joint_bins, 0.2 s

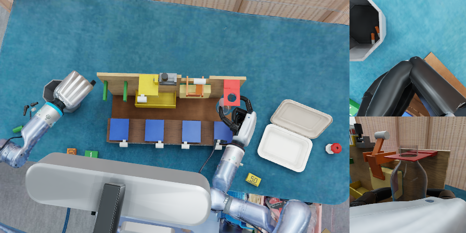R joints 35 -108 28 -101 -36 95 4, 456 -175 179, 74 67 1, 67 -74 -1, 55, tips -19 88 125, -34 129 146, -35 76 91, -47 74 74, -60 69 60. L joints -29 -65 -18 -92 83 40 38, 440 303 137, 17 -4 -98, 78 -61 16, 29, tips 9 95 118, 30 114 146, 31 83 91, 43 85 73, 56 79 58. Camera 228 -37 1107, 17 3 -98, 16 -99 0

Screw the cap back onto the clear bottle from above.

128 128 128 128 128 128 128 95 128 128 128 128 128 128 128 128 128 128 128 128 128 128 128 120 138 112 115 91 127 149 51 128 128 128 128 128 128 128 128 128 128 128 128 128 128 128
